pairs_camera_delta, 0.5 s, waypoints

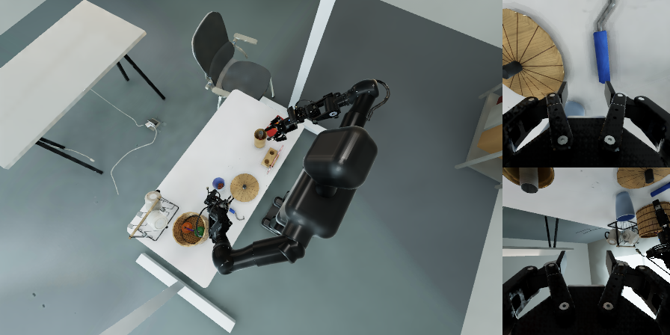R 90 -182 1121, -84 34 43, 17 91 -38, 58. L -145 216 1219, 6 2 100, -67 74 3, 55. Camera 1297, 0 -30 -95

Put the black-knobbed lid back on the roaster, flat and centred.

R: position x=+0 y=+0 z=+0 | L: position x=+81 y=-59 z=+7 rotation rx=+16.3 ry=-14.1 rz=+26.2 grip=-1
